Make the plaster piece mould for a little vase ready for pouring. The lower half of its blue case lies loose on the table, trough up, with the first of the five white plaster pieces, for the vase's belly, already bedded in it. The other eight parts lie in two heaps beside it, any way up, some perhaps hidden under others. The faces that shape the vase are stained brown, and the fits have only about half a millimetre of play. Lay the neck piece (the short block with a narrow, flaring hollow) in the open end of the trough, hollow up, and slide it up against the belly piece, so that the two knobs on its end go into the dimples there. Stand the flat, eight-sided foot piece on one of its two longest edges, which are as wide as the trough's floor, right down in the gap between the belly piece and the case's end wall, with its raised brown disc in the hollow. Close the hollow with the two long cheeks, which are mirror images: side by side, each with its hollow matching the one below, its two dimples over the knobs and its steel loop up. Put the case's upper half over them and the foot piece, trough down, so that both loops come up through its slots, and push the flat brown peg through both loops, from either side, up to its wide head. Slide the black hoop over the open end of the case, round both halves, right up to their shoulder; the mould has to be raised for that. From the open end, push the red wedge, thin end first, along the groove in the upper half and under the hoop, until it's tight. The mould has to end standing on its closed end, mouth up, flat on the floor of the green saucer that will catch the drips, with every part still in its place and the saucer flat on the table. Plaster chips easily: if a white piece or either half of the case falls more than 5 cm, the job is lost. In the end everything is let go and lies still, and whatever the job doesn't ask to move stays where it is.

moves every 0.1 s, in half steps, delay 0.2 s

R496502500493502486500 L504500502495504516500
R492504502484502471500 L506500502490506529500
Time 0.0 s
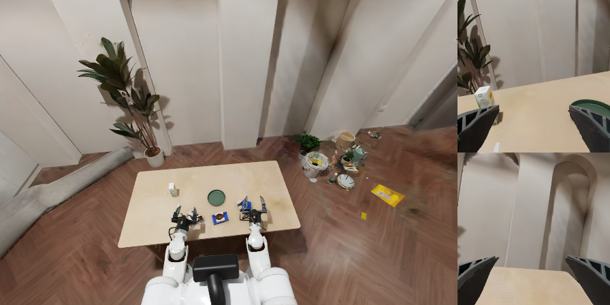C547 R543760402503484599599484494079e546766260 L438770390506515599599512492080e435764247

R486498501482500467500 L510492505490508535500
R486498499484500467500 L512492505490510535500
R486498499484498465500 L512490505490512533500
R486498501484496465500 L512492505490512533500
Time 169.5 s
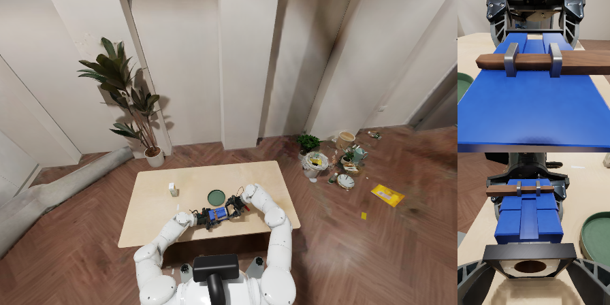C547 R498798393431570481475501597068e561712339 L486807390590536524526500403065e407741309

R500496498502500496490
R498496498502498492490
R496496502503498490490
R494496500503498490490
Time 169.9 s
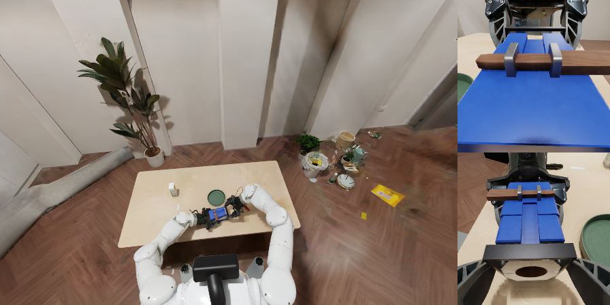C547 R498798393433572482475501597068e562710339 L486807389590536524526500403065e407741309

R492498496502500492490
R490498495505500490490
R490498497505498486490
R486500497502498492490
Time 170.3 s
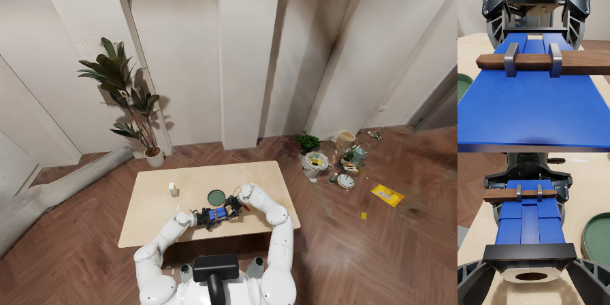C547 R497798392439578484476500597068e562707340 L486807389590536524526500403065e407741309

R482502495
R488502497
R486502495
R484504495
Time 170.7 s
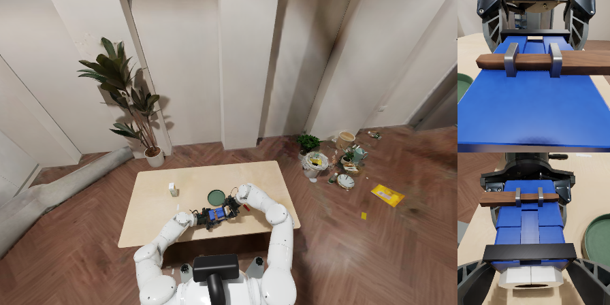C547 R495798392441579485475500597068e561705341 L486807390590536524526500403065e407741309

R486504495
R486502495
R486502495
R484502495
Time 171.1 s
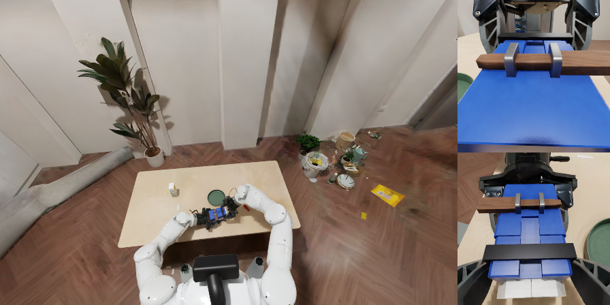C547 R492799391441579485475500597068e560705341 L486807390590536524526500403065e407741309

R484502495
R490502497
R494502498
R494500498
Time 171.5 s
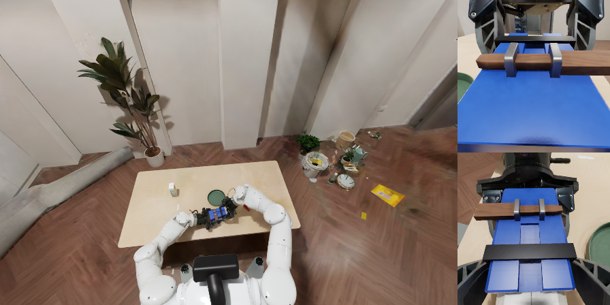C547 R491799391441579485475500597068e559706341 L486807390590537524526500403065e407741309

R494500498
R494500498
R496500498
R496500498
R496500498
R496500498
R496500498500498500514
R496500498500498500512
R496500498500500500510
hold
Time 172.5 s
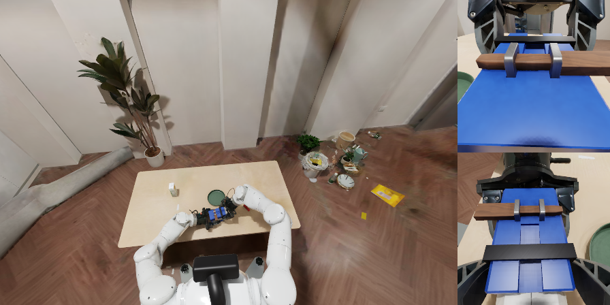C547 R489799390441579484474500597078e559706341 L486807389590536524526500403065e407741309

R504500502
R504498502
hold
R518478505
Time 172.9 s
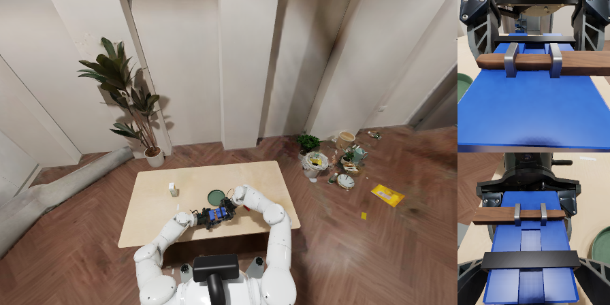C547 R489799390441579484475500597079e559705341 L486807389590536524526500403065e407741309

R532458508
R541432514502498500500
R539420514504496500500
R533446518514486497500
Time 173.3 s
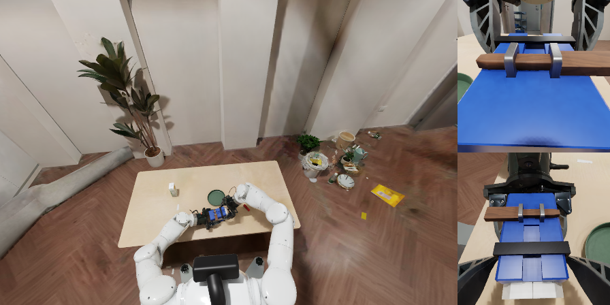C547 R494792391441579484474501597079e562701340 L486807389590536524526500403065e407741309

R527478518524476495500
R523502511524472495500
R523508511524472495500
R525510514524472493500
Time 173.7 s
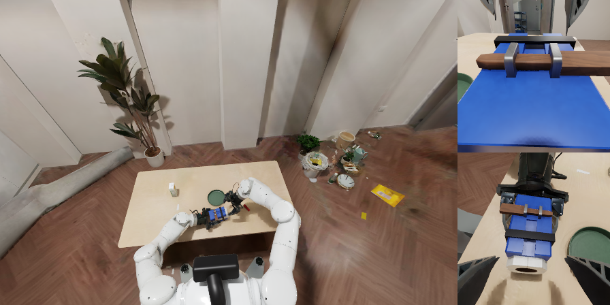C547 R501786394446583487457486589079e566696340 L486807389590536524526500403065e407741309

R523510511522470493500e506502498
R523510511522470493500e506504498
R519510511520472495500
R521510509520470493500
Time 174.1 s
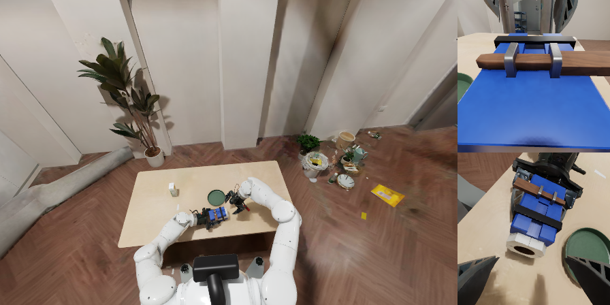C547 R505788397452587490440476577079e566695339 L486807389590536524526500403065e407741309

R523510511520468493500
R521508511520468493500
R523510513520470493500
R521510511519468491500
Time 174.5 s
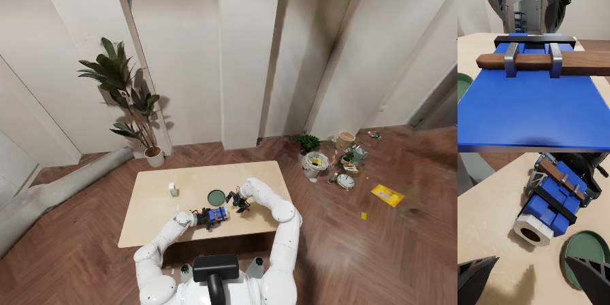C547 R510790399458590493424469557079e566694339 L486807389590536524526500403065e407741309

R521510509519468491500
R521508513519468491500
R523510511517468491500
R523510511515468491500e504510498
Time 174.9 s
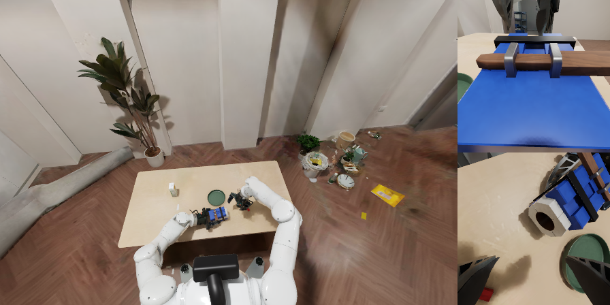C547 R514792402464593497411467533079e566694339 L486807389590536524526500403065e407741309

R521510511515466491500e504512498
R519510511514468493500
R521512509515468491500
R523510511515468491500
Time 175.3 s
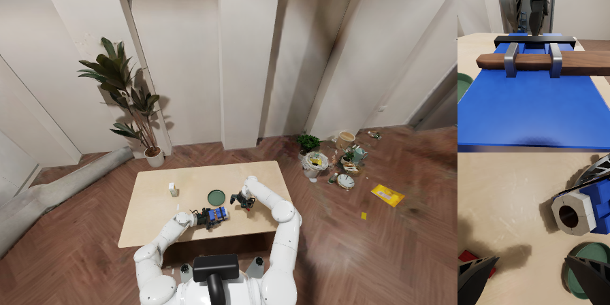C547 R519793404472596500404472506079e566695339 L486807389590536524526500403065e407741309

R521510511513466491500
R521510511513466491460
R519512511513468491460
R519512509511466489465e484488505
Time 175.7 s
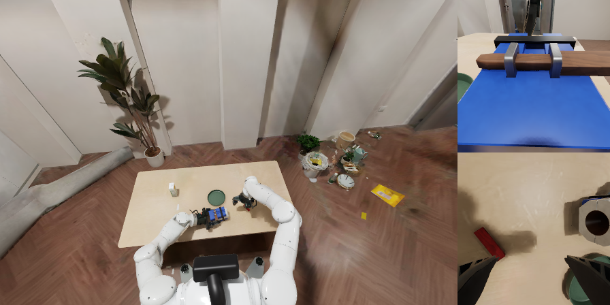C547 R524795407478598504404480479066e566696340 L486807389590536524526500403065e407741309

R523512509509466488484e478484507
R523506513511468487494
R519504513509474488500
R514504507506478492500
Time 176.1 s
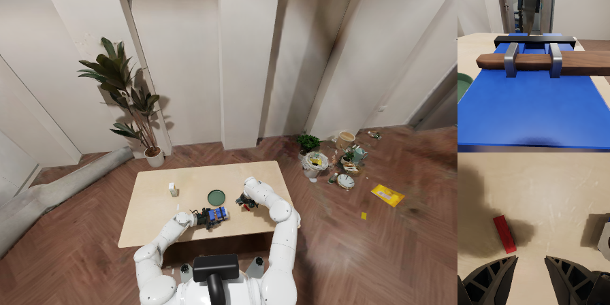C547 R528798409484599507411489456031e564695340 L486807389590536524526500403065e407741309

R514506507506480492500
R514506507504480492500e478486505
R512506507504480492500e474486506
R515500511505484490500
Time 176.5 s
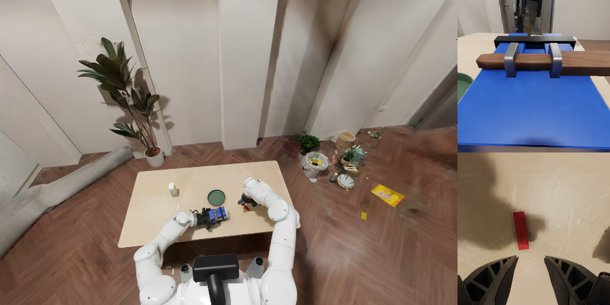C547 R530799410488599509419496441031e561693341 L486807389590536524526500403065e407741309

R508500504502492494500
hold
hold
hold
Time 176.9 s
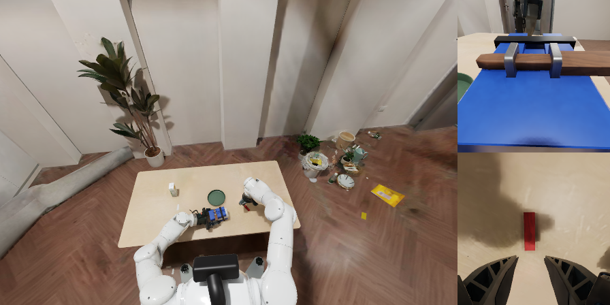C547 R532799412491599510422499437031e559692342 L486807389590536524526500403065e407741309

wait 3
R502518502
R502532502
R502538498
R502524496
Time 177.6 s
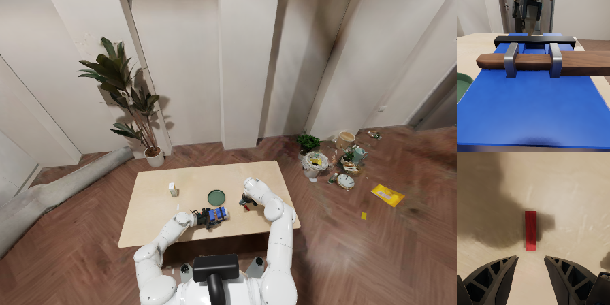C547 R532803412491599510423500436031e558694342 L486807389590536524526500403065e407741309

R500520498
R500520502
R498520500
R500518500
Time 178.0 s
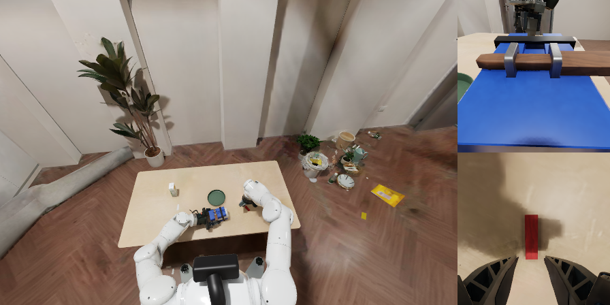C547 R532806412491599510423500436031e557697342 L486807389590536524526500403065e407741309

R500512500e484506503
R500512500e484506503
R500512502
R498514502
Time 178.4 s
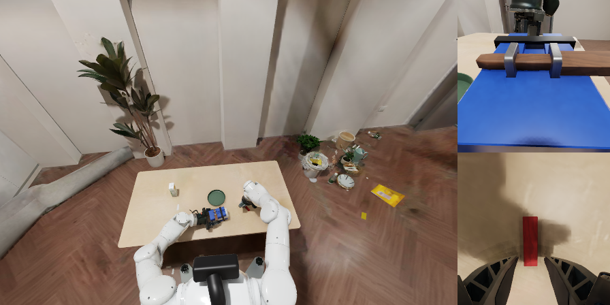C547 R532809412491599510423500436031e555700342 L486807389590536524526500403065e407741309

R500510498
R500504498
hold
hold
